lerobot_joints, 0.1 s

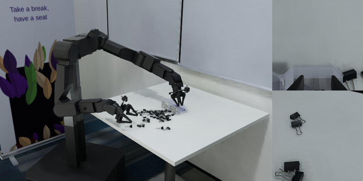R joints 4 5 -1 -105 -5 0 32, 447 -230 69, 94 0 -34, 0 -100 0, 99. L joints 68 -8 -76 32 70 -11 -55, 663 68 68, 30 -26 -92, -57 -82 5, 29. Camera 987 -1670 802, -32 88 -34, 94 34 0
{"right_j1.pos": 3.8, "right_j2.pos": 4.9, "right_j3.pos": -1.2, "right_j4.pos": -105.3, "right_j5.pos": -5.1, "right_j6.pos": 0.1, "right_j7.pos": 31.7, "right_grip.pos": 99, "left_j1.pos": 68.4, "left_j2.pos": -7.9, "left_j3.pos": -76.2, "left_j4.pos": 32.4, "left_j5.pos": 70.3, "left_j6.pos": -10.6, "left_j7.pos": -54.7, "left_grip.pos": 29}

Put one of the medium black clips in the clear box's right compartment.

{"right_j1.pos": 3.4, "right_j2.pos": 4.8, "right_j3.pos": -1.2, "right_j4.pos": -105.3, "right_j5.pos": -5.0, "right_j6.pos": 0.1, "right_j7.pos": 32.1, "right_grip.pos": 99, "left_j1.pos": 67.7, "left_j2.pos": -9.6, "left_j3.pos": -76.0, "left_j4.pos": 35.5, "left_j5.pos": 70.7, "left_j6.pos": -9.3, "left_j7.pos": -56.7, "left_grip.pos": 28}
